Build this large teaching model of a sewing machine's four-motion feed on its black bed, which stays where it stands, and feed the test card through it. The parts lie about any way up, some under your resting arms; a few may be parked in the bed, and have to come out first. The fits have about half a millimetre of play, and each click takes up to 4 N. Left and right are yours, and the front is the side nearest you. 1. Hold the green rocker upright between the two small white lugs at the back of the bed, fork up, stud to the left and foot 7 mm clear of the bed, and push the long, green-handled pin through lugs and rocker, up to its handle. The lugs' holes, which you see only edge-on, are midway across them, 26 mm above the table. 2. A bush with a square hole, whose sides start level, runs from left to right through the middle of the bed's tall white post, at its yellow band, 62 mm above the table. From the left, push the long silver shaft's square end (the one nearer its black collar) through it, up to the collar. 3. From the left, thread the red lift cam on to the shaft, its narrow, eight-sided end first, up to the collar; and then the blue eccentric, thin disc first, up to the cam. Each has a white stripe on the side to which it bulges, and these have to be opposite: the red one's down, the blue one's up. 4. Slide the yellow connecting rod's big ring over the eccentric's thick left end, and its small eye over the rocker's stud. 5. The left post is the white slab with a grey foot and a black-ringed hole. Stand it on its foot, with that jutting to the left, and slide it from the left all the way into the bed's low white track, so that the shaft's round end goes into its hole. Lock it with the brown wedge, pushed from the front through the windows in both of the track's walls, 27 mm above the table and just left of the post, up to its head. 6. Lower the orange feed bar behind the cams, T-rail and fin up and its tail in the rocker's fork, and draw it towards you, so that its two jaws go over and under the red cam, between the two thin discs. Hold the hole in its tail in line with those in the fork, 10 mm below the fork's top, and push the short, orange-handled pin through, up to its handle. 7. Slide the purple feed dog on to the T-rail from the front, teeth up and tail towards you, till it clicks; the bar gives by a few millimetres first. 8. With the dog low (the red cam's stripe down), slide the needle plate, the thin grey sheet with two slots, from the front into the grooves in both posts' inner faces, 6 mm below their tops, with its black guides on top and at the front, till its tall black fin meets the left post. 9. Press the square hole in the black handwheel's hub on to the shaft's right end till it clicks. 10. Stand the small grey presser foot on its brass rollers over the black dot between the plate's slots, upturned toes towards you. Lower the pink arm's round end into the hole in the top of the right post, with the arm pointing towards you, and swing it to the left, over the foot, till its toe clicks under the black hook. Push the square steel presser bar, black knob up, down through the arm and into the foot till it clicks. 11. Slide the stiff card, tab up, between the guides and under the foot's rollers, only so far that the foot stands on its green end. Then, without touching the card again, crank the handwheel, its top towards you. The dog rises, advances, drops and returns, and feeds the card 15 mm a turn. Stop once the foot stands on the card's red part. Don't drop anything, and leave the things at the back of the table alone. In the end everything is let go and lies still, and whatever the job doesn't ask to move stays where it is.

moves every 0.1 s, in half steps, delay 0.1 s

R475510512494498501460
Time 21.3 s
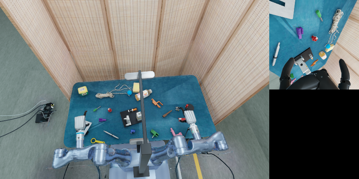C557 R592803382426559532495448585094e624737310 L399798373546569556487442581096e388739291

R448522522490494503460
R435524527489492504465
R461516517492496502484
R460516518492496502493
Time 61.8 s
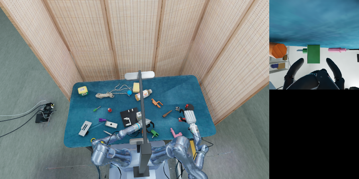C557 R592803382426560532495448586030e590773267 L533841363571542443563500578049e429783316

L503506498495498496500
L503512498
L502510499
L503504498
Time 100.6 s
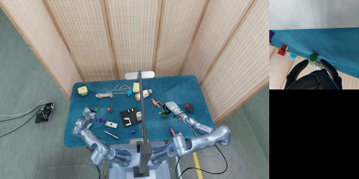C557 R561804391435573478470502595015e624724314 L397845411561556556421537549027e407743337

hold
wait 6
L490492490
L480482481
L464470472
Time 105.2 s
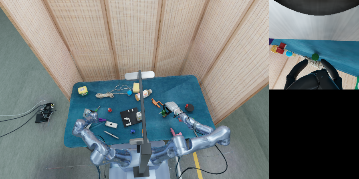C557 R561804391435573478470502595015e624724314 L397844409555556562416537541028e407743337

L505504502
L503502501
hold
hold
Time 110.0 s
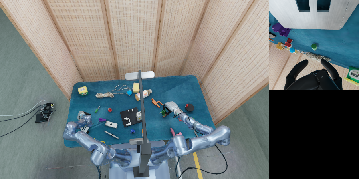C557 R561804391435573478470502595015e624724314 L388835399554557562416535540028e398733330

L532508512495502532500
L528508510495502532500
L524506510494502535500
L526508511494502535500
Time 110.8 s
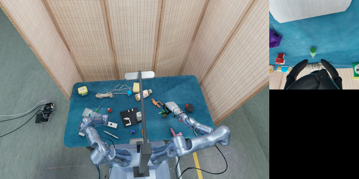C557 R561804391435573478470502595015e624724314 L396838404529575559409504540028e416746344

L509514504498500505500
L510512506498500505500
L510512506498502505500
L507508505
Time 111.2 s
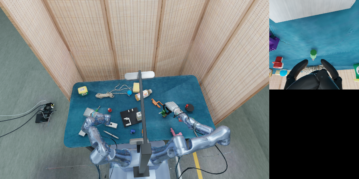C557 R561804391435573478470502595015e624724314 L397840406526577558408501540028e420749345

L504506500
L503502501
L504502500
L504502500
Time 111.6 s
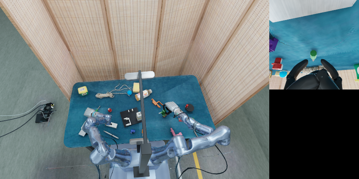C557 R561804391435573478470502595015e624724314 L397841406526577558409500540028e421751345

L504502500
L504502500
L504502500
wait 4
L501506502
L503510505
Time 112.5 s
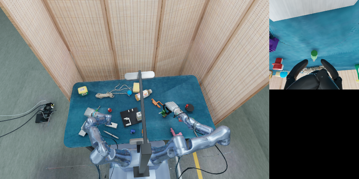C557 R561804391435573478470502595015e624724314 L398841406526577558409500541028e422751345

L507512508
L505512509
L504510507
L506510506
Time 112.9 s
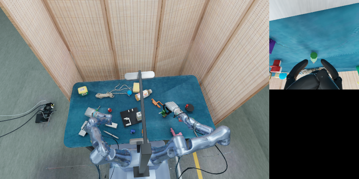C557 R561804391435573478470502595015e624724314 L398843408526578558409500541028e424753345

L507512508
L507512508
L505512509
L505512509
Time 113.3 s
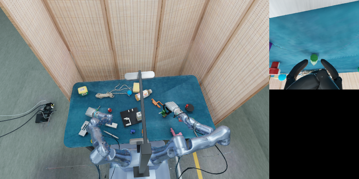C557 R561804391435573478470502595015e624724314 L399845409526578558409500541028e426755345

L507514508
L505510504
L504504503
hold
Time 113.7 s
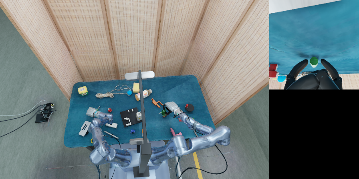C557 R561804391435573478470502595015e624724314 L400847411526578558409500541028e428757345

hold
hold
hold
L500500500500498500468
L500500500501498502468
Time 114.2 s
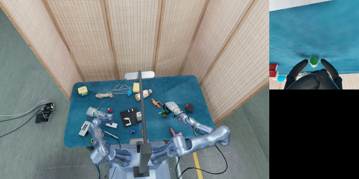C557 R561804391435573478470502595015e624724314 L400847411526578558409500541016e429757345

L500500500501500502489
L499500498500500500489
L499500498500500500489
hold
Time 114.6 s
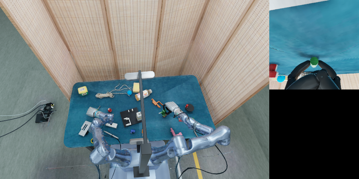C557 R561804391435573478470502595015e623722315 L400847411525578558409499541015e429757345

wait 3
R488478516 L497486499
R477454529 L497472499
R470440537 L495460503
R482464521 L495472503
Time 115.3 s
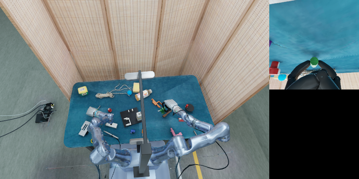C557 R558799395435573478470502595015e622718319 L401844411526578557409500541015e427755346

R468476520 L497464499501502502490
R449480524 L500448496501504502490
R435472531 L494434497505504504490
R436486524 L491446489508510507490
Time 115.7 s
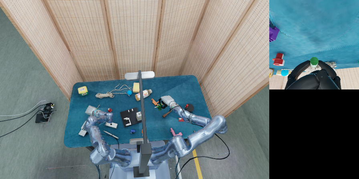C557 R550793400435573478470502595015e617712329 L401836410526578557409499543015e422749346

R433496519 L495462478509518511490
R427504513 L492470470508520514490
R452504508 L495478482505512509490
R452508504 L493478483507512508490
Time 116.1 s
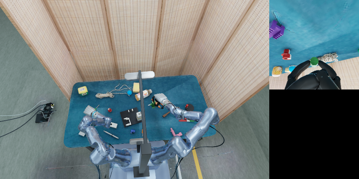C557 R535792403435572478469502595015e608712342 L400829405528576559415491552015e415744344

R444514506 L496472480509518509490
R422514500 L492470470509520511490
R454510500 L495478482507514508490
R455514502 L496480484507514508490
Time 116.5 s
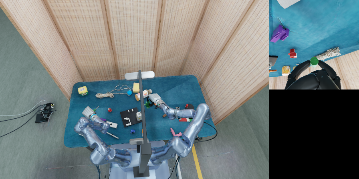C557 R525794404435573478470502595015e601716350 L400825401531574559422484560015e411743341

R446520505 L497474479509518511490
R426522498e434522546 L493470472510518513490
R453514498e454508528 L496480484507512508490
R457518505 L496480484507512508490
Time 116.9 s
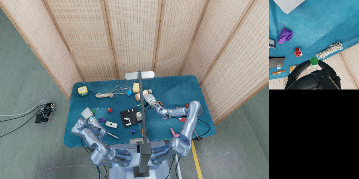C557 R512797404435573478469502595015e590721357 L400820396533573560431476568015e407742338

R449526515 L497472479509518509490
R432532510 L493470472510520513490
R457522505 L495480482507512508490
R463530507 L499480482507514508490
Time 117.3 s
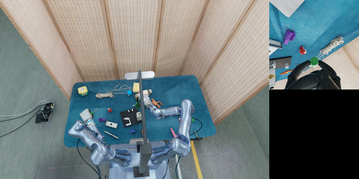C557 R502802407435572478470502595015e580727362 L399816391535572560440468574015e404742335

R457542513 L499472478508518510490
R445550508 L496470472509520511490
R463532504 L496480484507512508490
R472538504 L497480483507512508490
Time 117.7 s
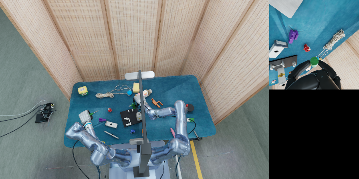C557 R495809409435573478470502595015e573733363 L399812387538571559450462578015e402742332

R471554509 L499474478509518509490
R464566502 L494470473510520510490
R474542498 L495480482507512508490
R486536499 L497478481508514510490e478498464
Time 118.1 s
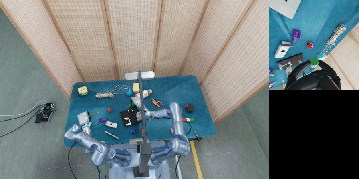C557 R490819411435573478470502596015e567741363 L399807382540570559461455581015e399742328

R490540503 L499474478510520510490e472498454
R492544498 L495472475510518510490
R494528497 L497480483506512506490
R497512499 L499482487506510506490
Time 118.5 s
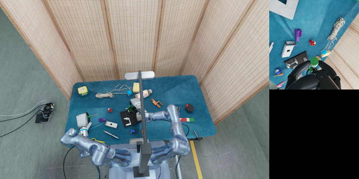C557 R488826411435573478470502595015e564747362 L399803378543570558473449582015e395742322

L498484488506510506490e481492462
L498486488506510506490e478490457
L496486489505508504490
L500488491505508504490
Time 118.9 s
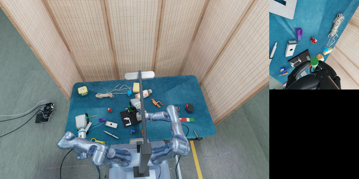C557 R487827411435573478470502595015e563747362 L399801375544569557481445581015e393741316

L500488491505508504490
L499488489503508505490e486490467
L498490492502506503490e486488462
L498494497
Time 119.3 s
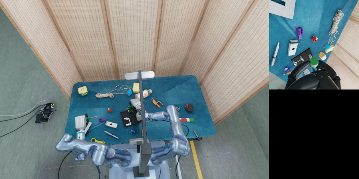C557 R487827411435573478470502595015e563748362 L399798373545569556486443581015e391740312

hold
hold
hold
Re515526490
Re527552478
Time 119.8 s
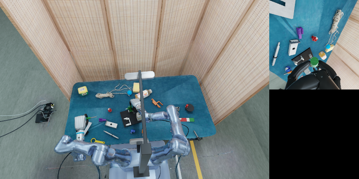C557 R487827411436574478469502595015e565750360 L399798373546569556487443581015e390739310

Re529562470
Re523560467
Re516560463
Re509560458
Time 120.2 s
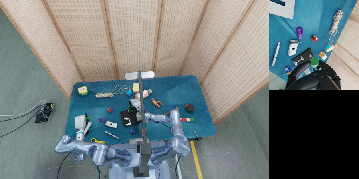C557 R487827411436574478469502595015e568761355 L399798373545569556487443581015e390739310

hold
hold
hold
hold
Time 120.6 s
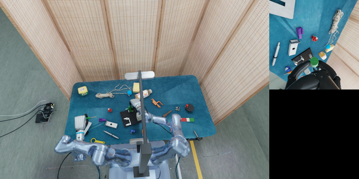C557 R487827411435573478470502595015e569766351 L399798373545569556487443581015e390739310

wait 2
R500504500502500499490
R500510500
R499510498
R499504498
hold
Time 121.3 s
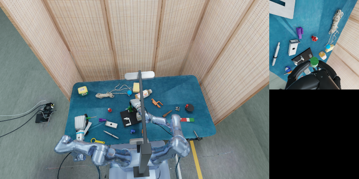C557 R487828411435573479470501595015e569767350 L399798373545569556487443581015e390739310

hold
R500504500
R500506500
R499508498
R499508498
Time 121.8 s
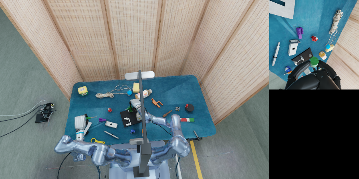C557 R487829411435573479470501595015e568767351 L399798373545569556487443581015e390739310

R502508499e501484511
R502508499e502482515
R504506503
R503506501
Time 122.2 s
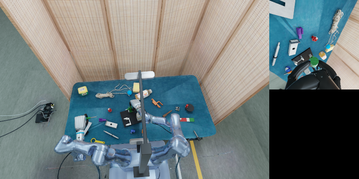C557 R487831411435573479470502595015e568766352 L399798373545569556487443581015e390739310

R501504502
R500506500
R499506498e499490507
Re500488509
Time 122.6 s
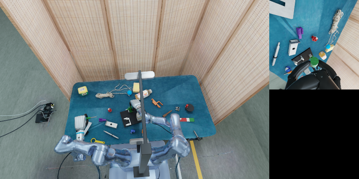C557 R487831411435573479470501595015e568766352 L399798373545569556487443581015e390739310

hold
hold
hold
R503504501
R503508501
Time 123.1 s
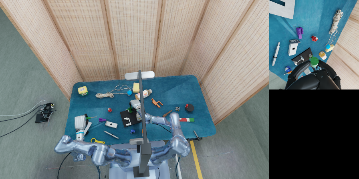C557 R487832411435573479470501595015e567765353 L399798373545569556487443581015e390739310

R503510501
R502512499
R503512501
R503514501e497490506
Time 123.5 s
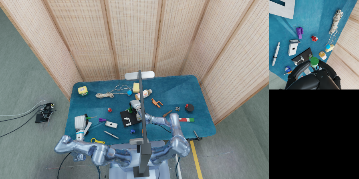C557 R487833411435573479470501595015e567765352 L399798373545569556487443581015e390739310

R500500500
R500500500500500500490
hold
hold
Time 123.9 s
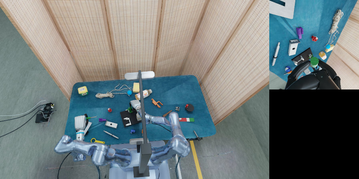C557 R487834411434573479471501596015e567764353 L399798373545569556487443581015e390739310

hold
hold
R500504500
R500506500
R499506498
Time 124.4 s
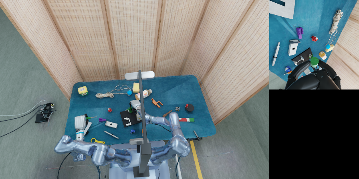C557 R487834411434573479470501596015e567764353 L399798373545569556487443581015e390739310

R500500500
hold
hold
hold
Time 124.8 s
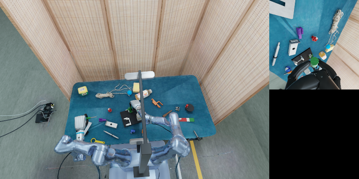C557 R487834412434572479471501596015e566764353 L399798373545569556487443581015e390739310

hold
R500502500
R500504500
R500504500
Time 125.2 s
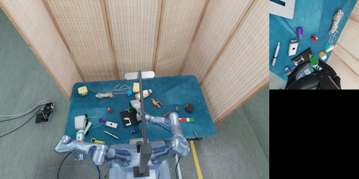C557 R487834411434572479471501596015e566764353 L399798373545569556487443581015e390739310

hold
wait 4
R500504500
R500506500
R499504498
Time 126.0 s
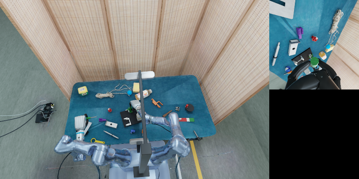C557 R487835412434572479471501596015e566764353 L399798373545569556487443581015e390739310

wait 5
R500502500
hold
R500500500
hold
hold
hold
R501498497
R503498496
hold
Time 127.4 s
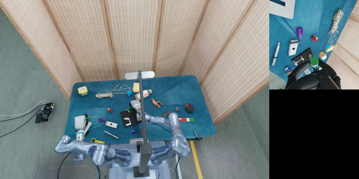C557 R487835411434573479471501596015e566764353 L399798373545569556487443581015e390739310

hold
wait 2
R498496501
R498496501
R498496501
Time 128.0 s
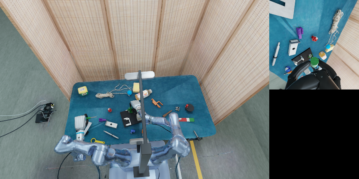C557 R487835411434572479471501596015e567764353 L399798373545569556487443581015e390739310

R498496501
R498496501
R498496501
R498496501
R499496503
R499496503
R499496503
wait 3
L522516511489498492490
L545532523475494484490
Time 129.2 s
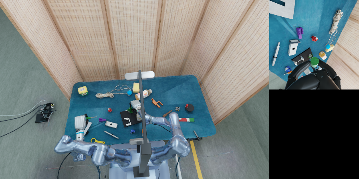C557 R487835411434572479471501596015e567764353 L399799373546569556486444582015e390739311

L536522519483496486490
L535522517483496486490
L544534521475494484490
L537522518482498487490
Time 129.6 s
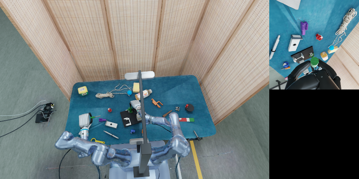C557 R487834411434572479471501596015e567764353 L409805378552572545477461589015e392735317

L535522517482496487490e504486516
L544532521475494484490e510482526
L539522517483498486490
L531520515485496490490
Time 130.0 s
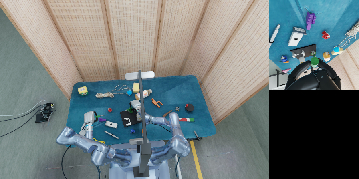C557 R487834411434572479471501596015e567764353 L415810381557573538473474593015e394732322

L531524515482494487490
L540522519482496487490
L519514510489498492490
L518512508492498493490
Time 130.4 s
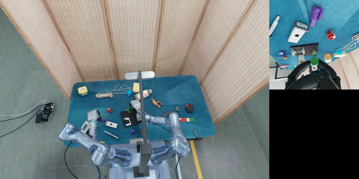C557 R487834411434572479471501596015e567764353 L421814384561572531468486594015e396730327

L516514507490498494490
L521510509492498493490
L516510507493498495490
L515508506493498495490
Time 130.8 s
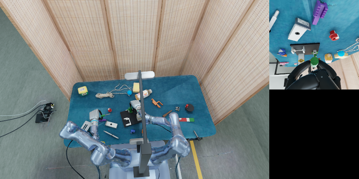C557 R487834411434572479471501596015e567764353 L424816386564572528466493594015e398729329

L515508506494500497490
L512508505495500496490
L512508505495498496490
L509506504
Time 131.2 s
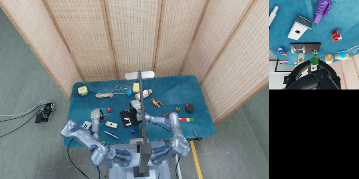C557 R487834411434572479471501596015e567764353 L427818387566571526466498594015e399728331

L507504501
L503502498
hold
hold
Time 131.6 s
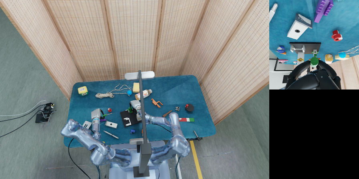C557 R487834411434572479471501596015e567764353 L427818387566571525465499594015e400729332

L521520509
L543538520
L559548524
L539532517
L538532515
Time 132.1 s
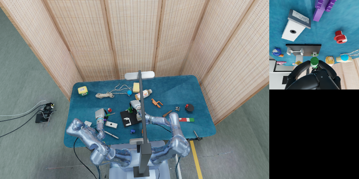C557 R487834411434572479471501596015e567764353 L435825391566571525465499594015e404737336

L544538521
L559546524
L539532517
L538532515
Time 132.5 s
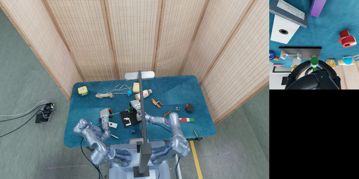C557 R487834411434572479471501596015e567764353 L444833395566571525465499594015e412746340

L542538518
L551538518
L540532514
L523520508
